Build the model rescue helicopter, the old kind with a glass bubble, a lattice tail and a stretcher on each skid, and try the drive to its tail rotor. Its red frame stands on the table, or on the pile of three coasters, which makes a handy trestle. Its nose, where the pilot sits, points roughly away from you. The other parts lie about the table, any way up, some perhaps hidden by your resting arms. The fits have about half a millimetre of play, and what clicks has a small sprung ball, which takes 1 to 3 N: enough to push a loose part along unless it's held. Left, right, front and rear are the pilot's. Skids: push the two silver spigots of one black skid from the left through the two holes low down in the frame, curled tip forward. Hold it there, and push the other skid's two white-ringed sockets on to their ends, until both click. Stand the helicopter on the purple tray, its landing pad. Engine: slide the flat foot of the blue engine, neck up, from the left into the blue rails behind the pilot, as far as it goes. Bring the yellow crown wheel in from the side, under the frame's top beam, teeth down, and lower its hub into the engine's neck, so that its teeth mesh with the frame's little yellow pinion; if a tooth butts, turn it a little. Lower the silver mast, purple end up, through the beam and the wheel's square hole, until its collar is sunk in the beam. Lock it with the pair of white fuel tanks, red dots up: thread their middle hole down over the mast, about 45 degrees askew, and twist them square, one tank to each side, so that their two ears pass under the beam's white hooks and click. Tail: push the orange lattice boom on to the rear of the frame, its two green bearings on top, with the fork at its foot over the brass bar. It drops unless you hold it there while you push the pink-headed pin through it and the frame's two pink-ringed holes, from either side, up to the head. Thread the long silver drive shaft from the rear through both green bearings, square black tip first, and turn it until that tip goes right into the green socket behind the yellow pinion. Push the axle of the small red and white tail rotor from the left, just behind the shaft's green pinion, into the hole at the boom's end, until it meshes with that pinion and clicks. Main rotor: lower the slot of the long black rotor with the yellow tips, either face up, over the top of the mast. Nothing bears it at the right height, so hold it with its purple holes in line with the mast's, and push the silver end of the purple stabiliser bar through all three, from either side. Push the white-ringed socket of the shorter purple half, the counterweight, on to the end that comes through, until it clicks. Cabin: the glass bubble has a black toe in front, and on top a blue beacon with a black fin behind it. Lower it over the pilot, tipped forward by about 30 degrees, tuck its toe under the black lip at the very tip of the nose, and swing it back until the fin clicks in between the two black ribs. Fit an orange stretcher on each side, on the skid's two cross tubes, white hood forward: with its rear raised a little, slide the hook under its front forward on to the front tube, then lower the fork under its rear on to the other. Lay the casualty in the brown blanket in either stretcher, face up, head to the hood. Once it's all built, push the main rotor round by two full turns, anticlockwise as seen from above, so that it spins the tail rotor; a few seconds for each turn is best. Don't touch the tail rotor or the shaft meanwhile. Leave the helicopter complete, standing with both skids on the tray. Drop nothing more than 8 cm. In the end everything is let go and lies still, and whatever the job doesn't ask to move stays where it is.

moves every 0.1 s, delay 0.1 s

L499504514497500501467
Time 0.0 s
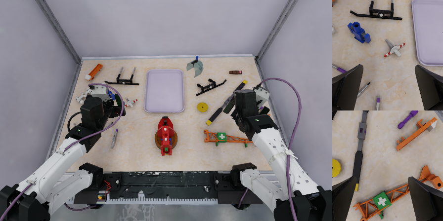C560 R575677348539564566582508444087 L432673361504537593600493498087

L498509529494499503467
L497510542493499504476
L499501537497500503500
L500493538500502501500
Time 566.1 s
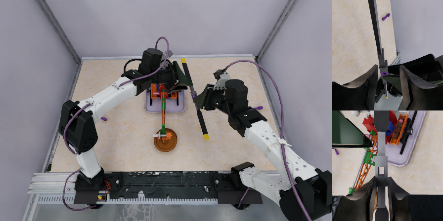C560 R525662358446541574582547534019 L518655371584543533550414485036

L512519509497497501500
L509514510498497500500
L507511511499497500500
L505510511499497500500
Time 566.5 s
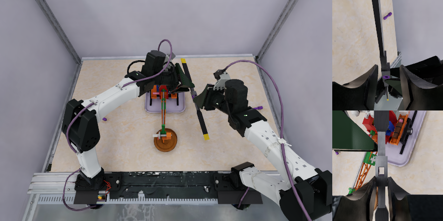C560 R525662358446541574582547534019 L519657370584544532550415486036

L505510510499497500500
L505510510499497500500
L505510510499497500500
L504510508
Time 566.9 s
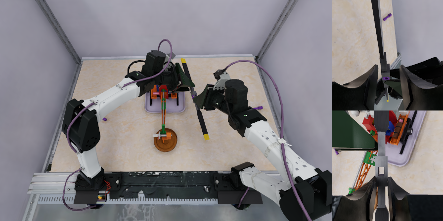C560 R525662358446541574582547534019 L520658371584544533550415486036

L503506506
L502499503
L501495501
L501495500
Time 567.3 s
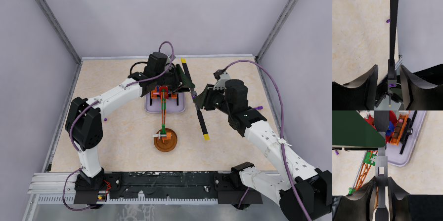C560 R525662358446541574582547534019 L521661373582545534551415489036

L500495500
L500496500
L500496500
L500496500
L500497500
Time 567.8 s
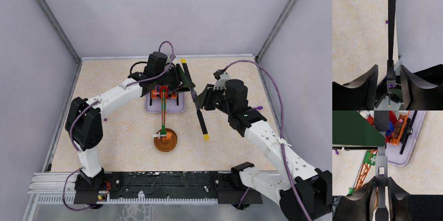C560 R525662358446541574582547534019 L521660373583545534551415489036

L500498499
hold
hold
L500500499500500500464
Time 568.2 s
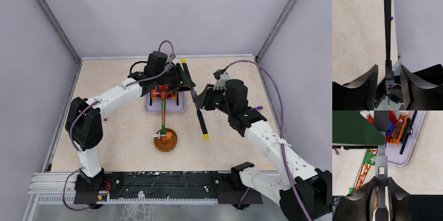C560 R525662358446541574582547534019 L521660373583544534551415488036

L500500499500500500464
L500500499500500500477
L499500499500500500491
L499500499500500500491
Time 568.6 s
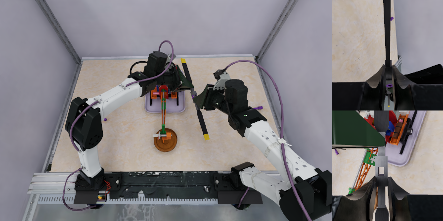C560 R525662358446541574582547534019 L521660373583544534551414488010

L499500499500500500491
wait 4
L499500499500500500527
L500500499500500500527
L500500499500500500524
hold
hold
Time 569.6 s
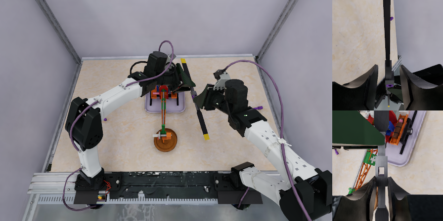C560 R525662358446541574582547534019 L521660373583544534551414488036

hold
hold
L493496501
L487492502
L487492502
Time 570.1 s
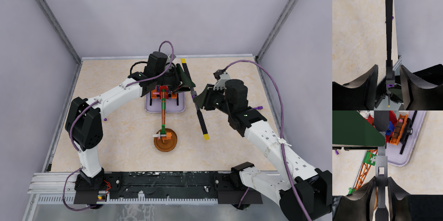C560 R525662358446541574582547534019 L521660373583545534551415489036

L483489502
L479491502
L476492502
L474493501
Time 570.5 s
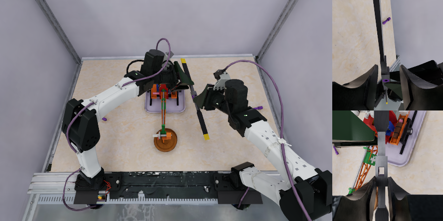C560 R525662358446541574582547534019 L518656373583542535549414487036

L481497499498501502500
L487501498498502502500
L492505497497502502500
L494507498497502502500
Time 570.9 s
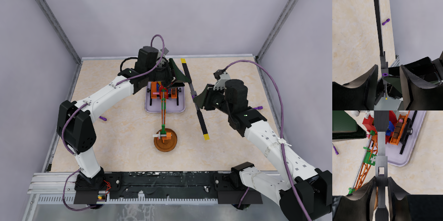C560 R525662358446541574582547534019 L514653374583542536549414487036

L494507499497501502500
L494506500498501502500
L494506500
L496504500
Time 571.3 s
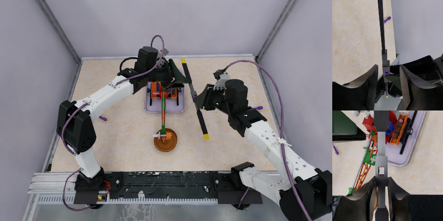C560 R525662358446541574582547534019 L513654373583543535550414488036

L498502500
hold
hold
hold
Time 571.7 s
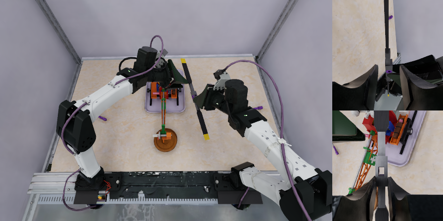C560 R525662358446541574582547534019 L512655373583544534551415488036

hold
L506503499
L512506498500500498500
L516509498
L517511500500500497500
L518508501500500496500
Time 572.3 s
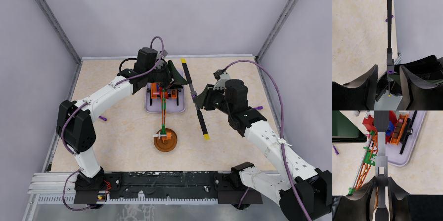C560 R525662358446541574582547534019 L513656373583544534550414488036

L518509502500499497500
L517512504
L515513503
L515514503
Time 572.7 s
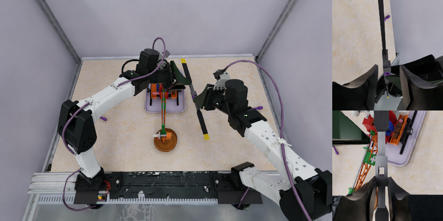C560 R525662358446541574582547534019 L515656372585542533548413486036

L515514504
L516515504
L516515504
L513513504
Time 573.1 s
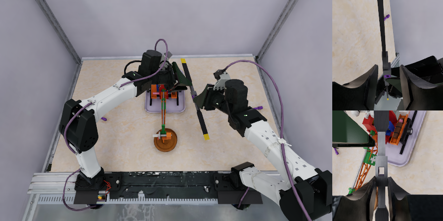C560 R525662358446541574582547534019 L518657372585542533548413487036

L511510505
L509508505
L509508505
L509508505
L509508505
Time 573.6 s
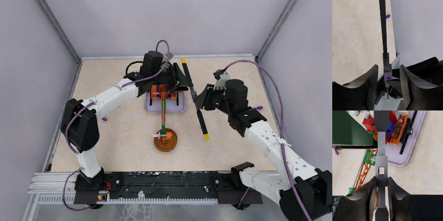C560 R525662358446541574582547534019 L518658372585542533548413487036

L508508504
L505504503
L502499502
L500496501
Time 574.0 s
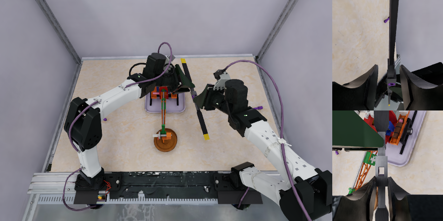C560 R525662358446541574582547534019 L520661373584543534548413489036

L500496501
L500497500
L499497499
L499497499
L499497499
L499498499
L500498499
L500498499
L500498499500501500464
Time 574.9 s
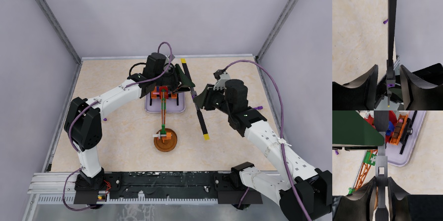C560 R525662358446541574582547534019 L521661373584542534548413489036

L499498499500501500464
L500498499500501500477
L499498500500500500491
L499498500500500500491
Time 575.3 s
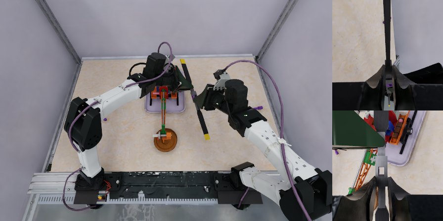C560 R525662358446541574582547534019 L521660373584542534548413489011

L499498500500500500491
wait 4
L499499500501500500527
L499499500501500500527
L500499500501500500524
hold
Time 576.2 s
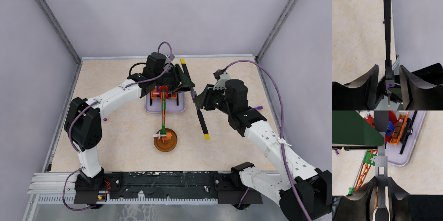C560 R525662358446541574582547534019 L521660373584542534548413489037

hold
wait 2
L493496501
L487493502
L487493501
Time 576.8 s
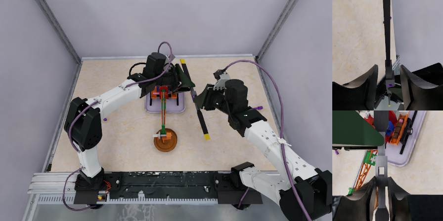C560 R525662358446541574582547534019 L520660373584542534548413488037

L484491500
L482491500
L480493499
L478493498
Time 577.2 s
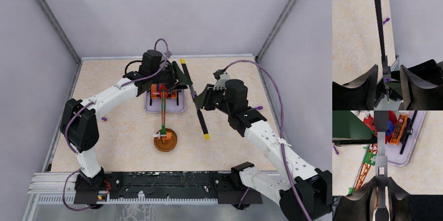C560 R525662358446541574582547534019 L517656374584541535548413487037

L484497497
L490501496497501501500
L495506496497502501500
L497508496497501501500
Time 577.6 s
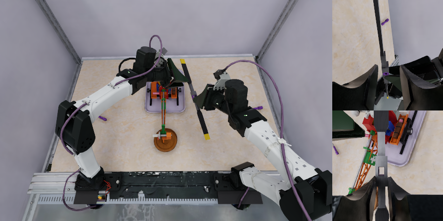C560 R525662358446541574582547534019 L513653374584540536547413486037

L498507497497501501500
L498507498
L498507498
L498506499
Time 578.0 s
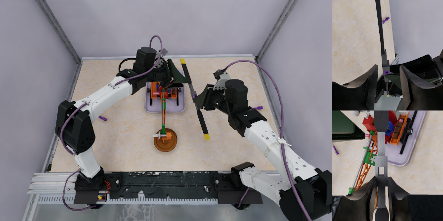C560 R525662358446541574582547534019 L513654373584541535548413487037

L498505500
L499505500
L499505499
L500503499
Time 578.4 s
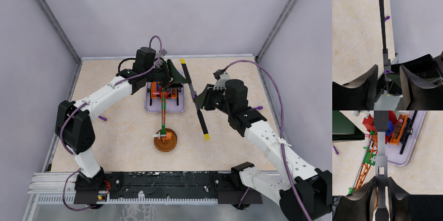C560 R525662358446541574582547534019 L512654373584542534548413488037

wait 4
L506502500
L512505499499499501500
L516508499499499502500
L517511501498498503500
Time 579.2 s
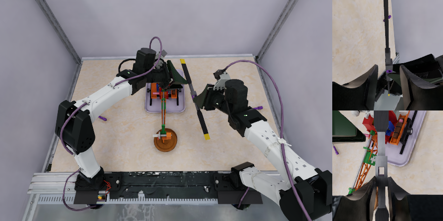C560 R525662358446541574582547534019 L512655373584542534548413489037

L517511501498498502500
L516511504498497502500
L515509505499497501500
L513506506499497501500
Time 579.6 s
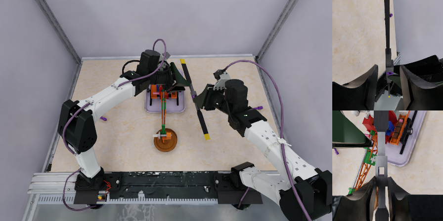C560 R525662358446541574582547534019 L515658372583544533550414490037

L514506505
L515505506
L516506506
L516505506
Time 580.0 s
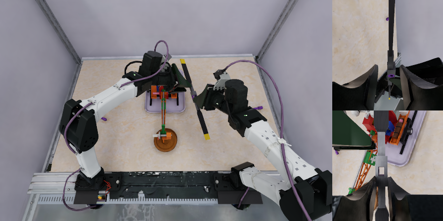C560 R525662358446541574582547534019 L517660371583546533551414491037

L514502506
L511499507502498499500
L510497507502498498500
L510497507502498498500
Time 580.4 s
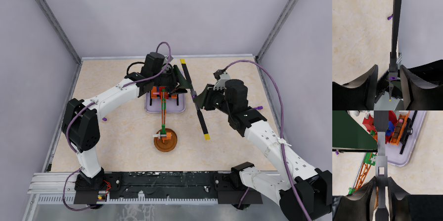C560 R525662358446541574582547534019 L518661371582547532552415492037

L510497507502498498500
L509498506
L506499504
L503500502
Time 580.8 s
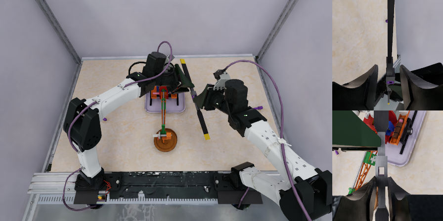C560 R525662358446541574582547534019 L520660372582545534551414491037

hold
hold
hold
hold
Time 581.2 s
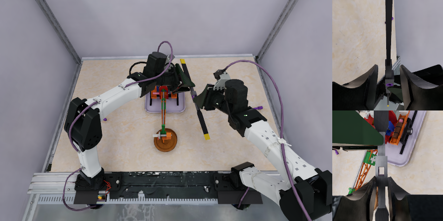C560 R525662358446541574582547534019 L520660373582545535550414491037

hold
L500500499500500500464
L500500499500500500464
L500500500500500500477
L500500500500500500491
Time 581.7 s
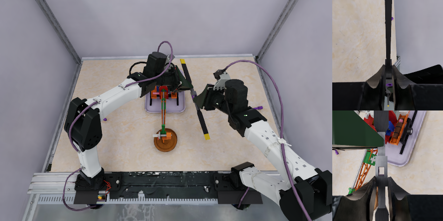C560 R525662358446541574582547534019 L520660373582545535550414491010

L500500500500500500491
L500500500500500500491
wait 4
R500500500500501501521
R500500500500501501521
R500500500500501501520
hold
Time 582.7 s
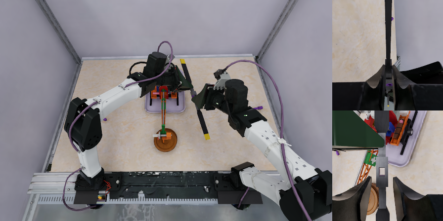C560 R525662359446540574581548533038 L520660373582545535550414491010

R500502498
R500502498
R500502499
R503499497
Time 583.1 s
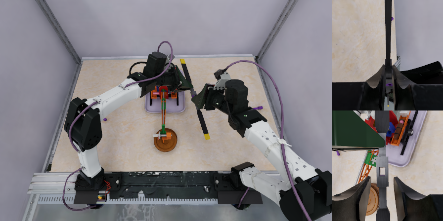C560 R525661358446540574581548533039 L520660373582545535550414491010

R506496495
R510489491
R515485487
R519481484
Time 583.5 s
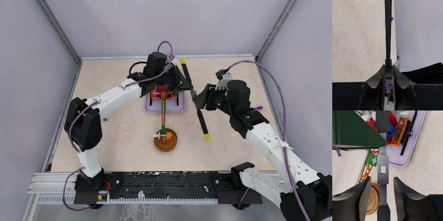C560 R526660357447539575581548533039 L520660373582545535550414491010

R518476482498498498500
R511478486499496498500
R504485490500496498500
R499494493499495498500
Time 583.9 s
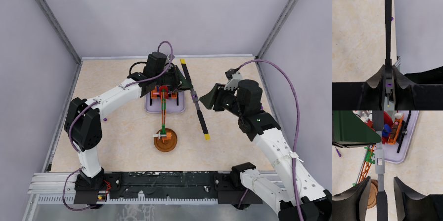C560 R532655354449539577582548530039 L520660373582545535550414491010

R499498496498496499500
R498496497499496499500
R499495498500497499500
R499494499
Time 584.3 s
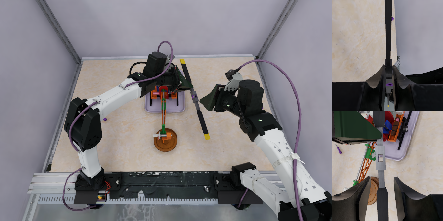C560 R532655352448541575582548531039 L520660373582545535550414491010

R499494501
R500497501
hold
hold
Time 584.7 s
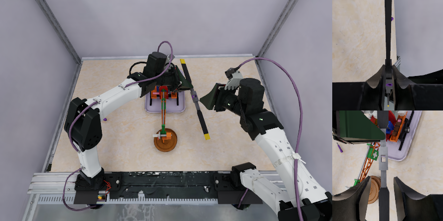C560 R532653352446541574582548533039 L520660373582545535550414491010

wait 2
R494495498499502506500 L486495499499499497491
R488489496497503512500 L472490498498497495491
R485486494497504516500 L464487497498497493491
R482480493497505520500 L455474496498497487491
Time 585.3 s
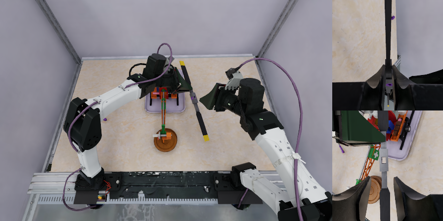C560 R531653352446540574580551531039 L518663372582546534551414494010

R479477492497505524500 L454458496500498480491
R483483494496505521500 L464459494501500480491
R483486495494505522500 L467458491501502478491
R482488494492504524500 L467460489501505477491
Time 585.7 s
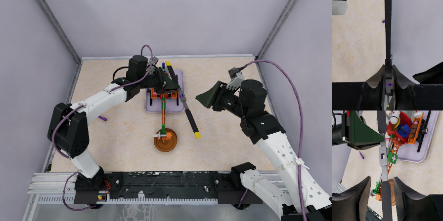C560 R526645350441530575569567527039 L504657373586535537538407500010

R484493495493503520500 L472468489500505481491
R482489494493503522500 L470463488500507480491
R481486493492503524500 L470457487501510478491
R478483491491501528500 L470454482501515478491
